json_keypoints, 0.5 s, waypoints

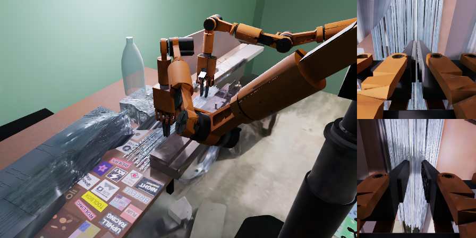R 606 -164 24, 1 0 -100, 99 14 1, 17. L 552 191 22, 0 -1 -100, -99 -14 0, 1. Camera 96 718 550, 50 -66 -56, -80 -61 0
{"right": {"points": [605.1, -164.0, 144.0, 588.4, -166.7, 23.9, 624.6, -161.7, 24.3]}, "left": {"points": [551.9, 191.7, 141.9, 541.7, 189.2, 21.9, 562.9, 192.2, 21.9]}}

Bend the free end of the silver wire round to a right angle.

{"right": {"points": [604.0, -164.3, 144.0, 594.9, -166.2, 24.0, 614.7, -163.4, 24.1]}, "left": {"points": [550.8, 192.4, 148.9, 541.8, 190.1, 28.8, 561.6, 192.8, 29.0]}}
